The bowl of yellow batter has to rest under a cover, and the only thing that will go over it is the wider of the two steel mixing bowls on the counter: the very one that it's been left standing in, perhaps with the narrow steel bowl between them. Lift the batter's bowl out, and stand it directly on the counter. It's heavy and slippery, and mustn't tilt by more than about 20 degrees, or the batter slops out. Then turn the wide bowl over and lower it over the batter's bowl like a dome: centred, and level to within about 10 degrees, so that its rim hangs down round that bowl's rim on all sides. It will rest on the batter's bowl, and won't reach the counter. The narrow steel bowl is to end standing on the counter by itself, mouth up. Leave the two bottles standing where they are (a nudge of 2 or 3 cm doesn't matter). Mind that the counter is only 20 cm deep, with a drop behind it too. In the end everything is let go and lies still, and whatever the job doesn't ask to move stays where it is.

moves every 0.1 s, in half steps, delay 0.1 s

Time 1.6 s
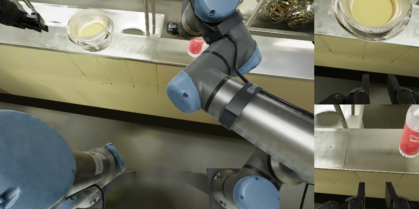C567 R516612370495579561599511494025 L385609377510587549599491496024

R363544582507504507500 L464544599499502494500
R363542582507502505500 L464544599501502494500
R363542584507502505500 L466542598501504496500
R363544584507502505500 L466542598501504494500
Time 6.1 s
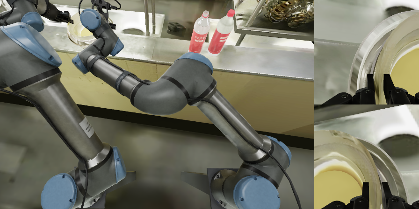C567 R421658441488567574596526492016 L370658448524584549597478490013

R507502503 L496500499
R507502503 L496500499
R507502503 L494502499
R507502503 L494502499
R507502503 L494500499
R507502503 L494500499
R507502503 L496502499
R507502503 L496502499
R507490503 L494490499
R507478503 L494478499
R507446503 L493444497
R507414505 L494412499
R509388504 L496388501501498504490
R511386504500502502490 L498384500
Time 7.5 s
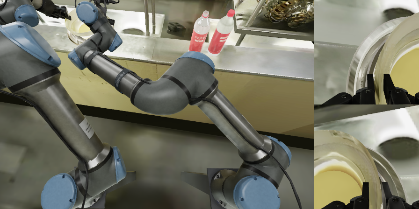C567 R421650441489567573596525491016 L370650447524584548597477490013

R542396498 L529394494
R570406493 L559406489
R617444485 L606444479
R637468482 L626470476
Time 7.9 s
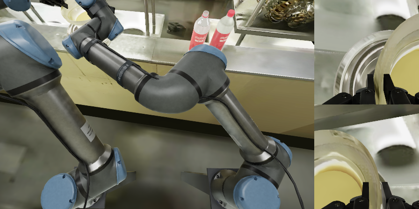C567 R431632439489567573596526491016 L380632446523585548597479491013

R659490477 L645494472
R657488478 L646490474
R656490476 L645492472
R656490476 L645492472
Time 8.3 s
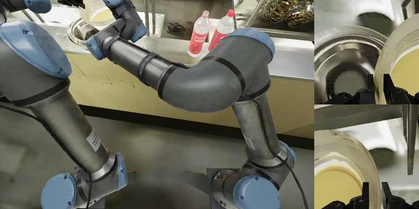C567 R458632435489567573596526491016 L407632441523585548597479491013

R656490476 L645492472
R656490476 L646492474
R648504477 L635508474
R641520479 L628524475
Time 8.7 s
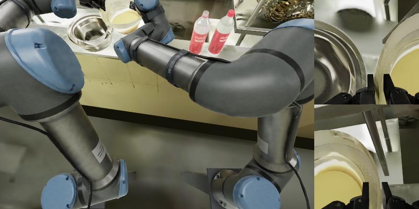C567 R481632430489567573596526491016 L430632437523585548597479491013

R603552484 L592554482
R575570489 L565574487
R536592497 L526594495
R522602500 L509604496
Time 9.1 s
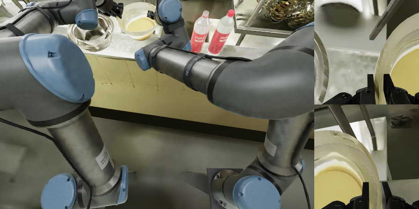C567 R499645427489567573596526491016 L448644433523585548597479491013

R509598502 L498602500
R511592502 L498596498
R509568502 L498572500
R509550502 L498552498
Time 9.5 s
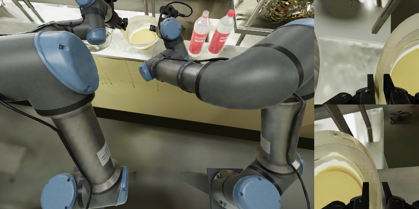C567 R499660427488567573596526491016 L448660433523585548597479491013

R509528502 L496530501
R509524502 L496526501
R509512502 L496514501
R508508500 L496510499
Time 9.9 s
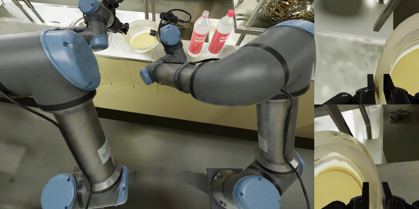C567 R499666428488566574596527491016 L448665434523584549597479491013

R508508498498500498515 L497510494496500501516
R508508498498500498515 L497510494496500501516
R508508498498500498515 L497512494496500501516
R504502499500500500507 L498506498500500500508
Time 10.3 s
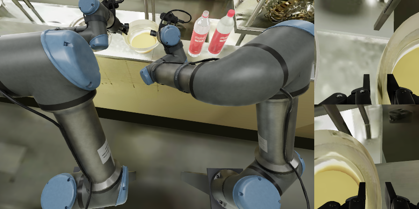C567 R500666428488567573596526491027 L448666433523585548597479491025

R504502499
hold
hold
hold
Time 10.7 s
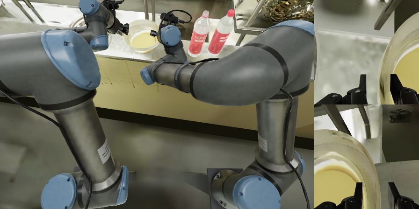C567 R500667427488567573596526491031 L447667433523585548597479491029

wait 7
R500492492 L497490494
R503486485 L496480489
R505464462 L487452474
R506446446 L481432463500498498500
R513432420504496499500 L444426452496480489492
R521432408507494497500 L415438449492462479492
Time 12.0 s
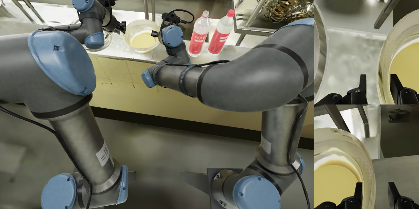C567 R502660419489567573596526491031 L444657427523585548597477493029

R532428384517488491500 L372454447488436468493
R540428370522484488500 L355464447484424460500
R546428359524482485500 L341472445481414457500
R546428359524482485500 L341472445483414454500
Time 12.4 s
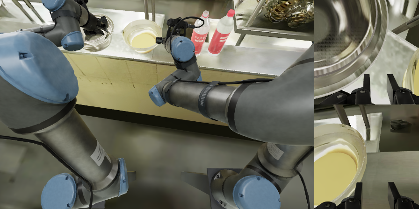C567 R508649399487560579598521501031 L422651419521584549586460531021

R543430363522482486500 L349472448484420458500
R542434370522482488500 L360474452486426460500
R534444394518486490500 L386478461488440470500
R530454411517488491500 L408484469489450476500
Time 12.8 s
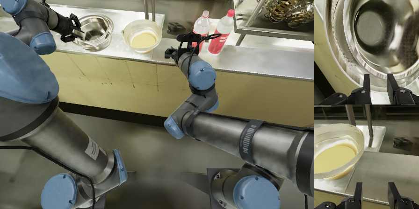C567 R517636373482550585598510515031 L393646409518584551543447573021

R517470442509492494500 L441488479493468483500
R510478459507494497500 L459490486496478489500
R503488485 L483492495499490494500
R501494494 L493496497
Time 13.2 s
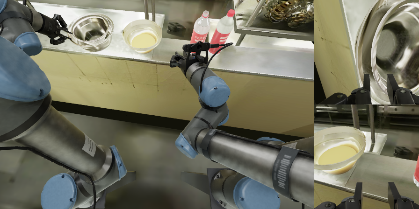C567 R520633365480546587598506519031 L384645406517585551527447580021

hold
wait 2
L501506506
L502514512
L507538527
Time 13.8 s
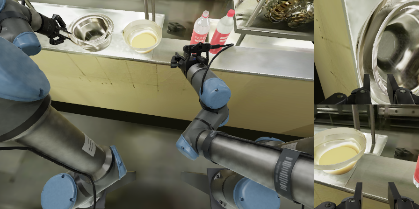C567 R520632364480545587598506519031 L384645406517585551526447581021

L513558538
L517572546500502502500
L517572546
L513558538
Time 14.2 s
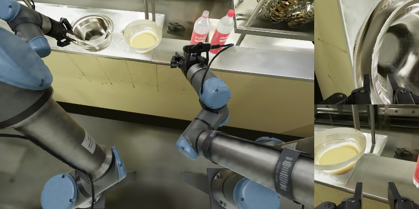C567 R520632364480545587598506519031 L387656413516585551527447580021

L510546531
L508536523
L508538523
L508532519
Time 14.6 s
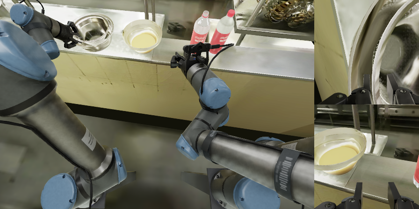C567 R520632364480545587598506519031 L388663418516585551527447580021

L505528517
L504516509500500500478
L501508504500500500478
L500502500500500500480
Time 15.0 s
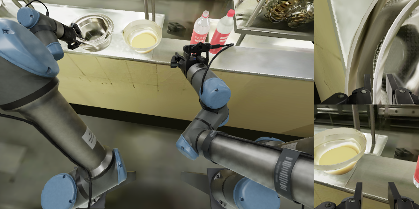C567 R520632364480545587598506519031 L389667420516585551527447580015

L500502500500500500489
L502502500500500500489
L502502500500500500489
hold
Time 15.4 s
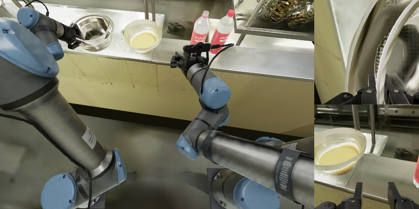C567 R520632364480545587598506519031 L389667420516585551527447580011

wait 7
L500490502504500499490
L500478502509500496490
L499452504519500492490
L497428505527498491490
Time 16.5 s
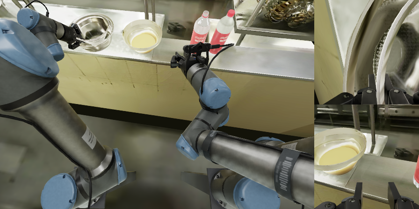C567 R520632364480545587598506519031 L389666420518583553526444579010

L497406505523498493490
L498394502516498497490
L488382502
L478374504
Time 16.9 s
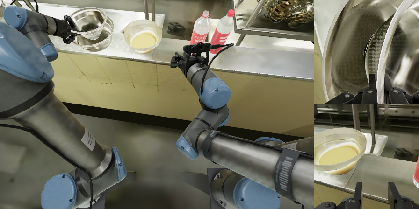C567 R520632364480545587598506519031 L389648421520575563523434572009

L431400513
L394430521
L356468526
L350486525
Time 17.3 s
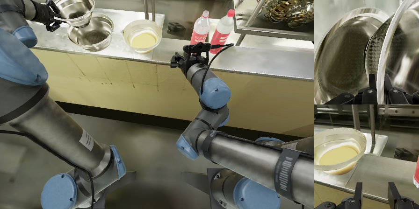C567 R520632364480545587598506519031 L376635423520575563523434571009

L344496526
L344496526
L345494528
L344496526
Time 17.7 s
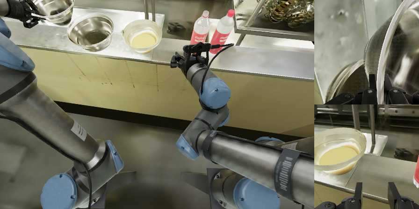C567 R520632364480545587598506519031 L349635428520575563523434571009

L348504525
L352516525
L388548520
L417572514
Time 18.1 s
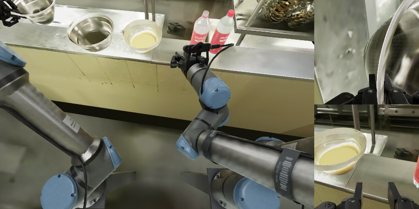C567 R520632364480545587598506519031 L322637432520575563523434571009

L460600506
L476604505
L496600501
L498590500
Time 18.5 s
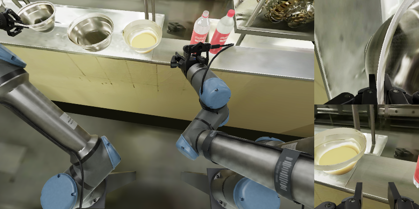C567 R520632364480545587598506519031 L315655433520575563523434571009

L498562498
L498544500
L498526500
L498522500
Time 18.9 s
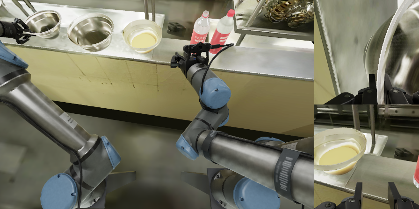C567 R520632364480545587598506519031 L315666433520575563523434571009

L498512498
L498508498
L498502498500500500520
L498502498500500500520
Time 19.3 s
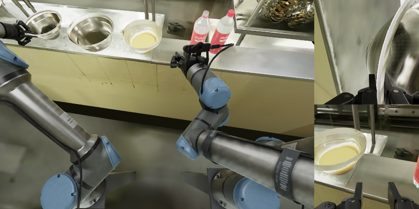C567 R520632364480545587598506519031 L315668434520575564523433571010

L498502498500500500520
L498500498500500500510
hold
hold
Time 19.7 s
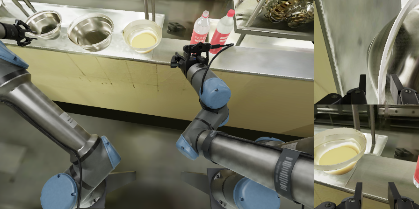C567 R520632364480545587598506519031 L314668433520575563523433571030

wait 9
L497490494
L495482485
L491456465
L490440449
L533438437500496500500
L577450434502492500500
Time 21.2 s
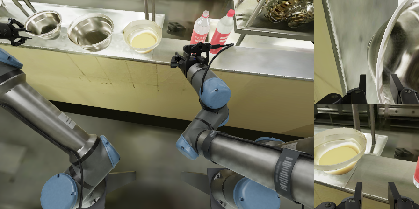C567 R520632364480545587598506519031 L313661427520575563522433571030

L630468436504488499500
L651478440504488499500
L668486441504486499500
L666484441504486499500
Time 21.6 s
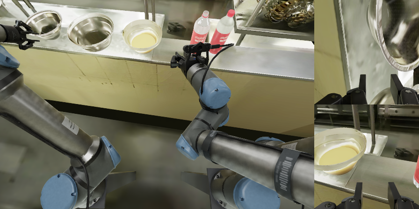C567 R520632364480545587598506519031 L336656415516573566517432571030

L668484443506484499500
L666486441504484499500
L662486444504486499500
L658484445504486499500
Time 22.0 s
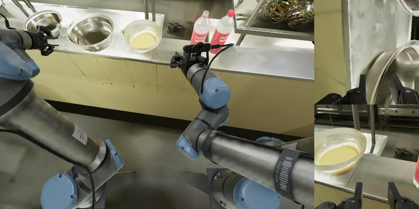C567 R520632364480545587598506519031 L366653404510571569510430571030

L634488454504488499500
L612490460504490499500
L570494474502494500500
L550494482
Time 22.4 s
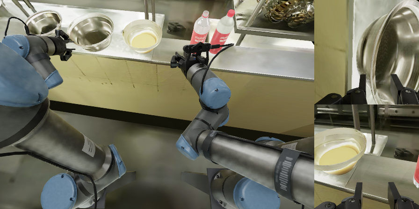C567 R520632364480545587598506519031 L389651396505570571505428570030

L519498494
L510498498
hold
hold
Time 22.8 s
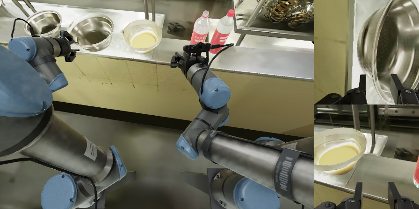C567 R520632364480545587598506519031 L393651395505570572504428570030

L501506506
L502514512
L504532530500498502500
L504546542
L506554550
L505552548
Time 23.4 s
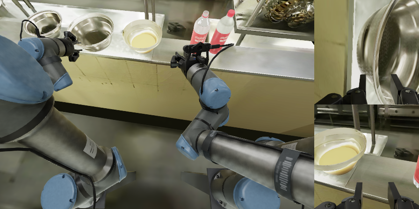C567 R520632364480545587598506519031 L394658401504570572504428569030

L504542540
L503534534
L501528528
L503528528
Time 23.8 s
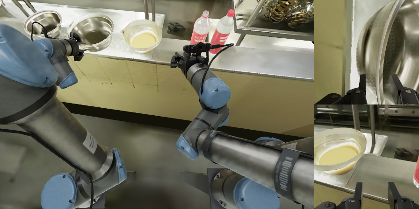C567 R520632364480545587598506519031 L394665408504570572504428570030

L503524524
L502520520
L500510512500500500470
L501506506500500500470
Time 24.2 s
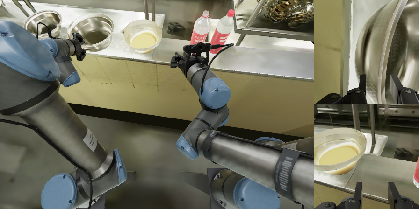C567 R520632364480545587598506519031 L394668411504570572504428570028

L500500502500500500472
L502502500500500500488
L500502500500500500489
L500502500500500500489
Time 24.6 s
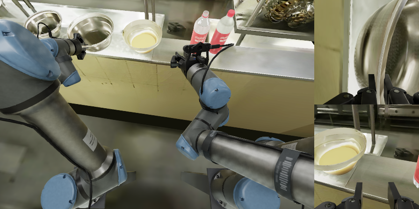C567 R520632364480545587598506519031 L394668412504569572504428569011

L500502500500500500489
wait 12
L502490498
L502480498
L502448500499504504490
L502422502500508508490
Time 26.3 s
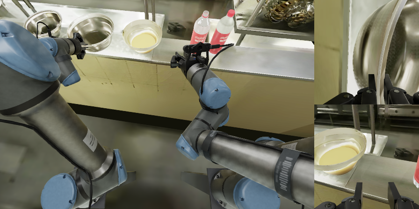C567 R520632364480545587598506519031 L394666411504570571504429570011

L504382501498520521490
L506362499498530531490
L512338500498542543490
L518334497497548547490
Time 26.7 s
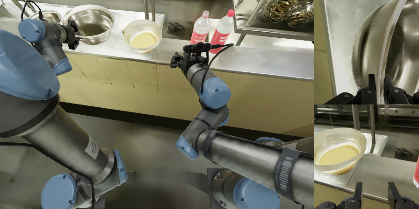C567 R520632364480545587598506519031 L395647411504572569523432569010

L529332494498556553490
L537334493499562557490
L553342490502572565490
L562346486503576569490
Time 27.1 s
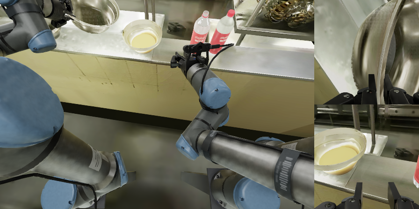C567 R520632364480545587598506519031 L401618410504574567566448554010

L576366481506580572490
L582380482508580572490
L590408481514580575490
L594420480518578574490
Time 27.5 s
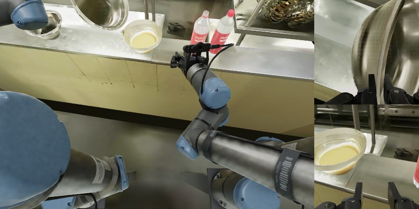C567 R520632364480545587598506519031 L416594407504573568600491504010

L596446479525574575490
L598458479527572576490
L597482477536566579490
L599490477542562579490
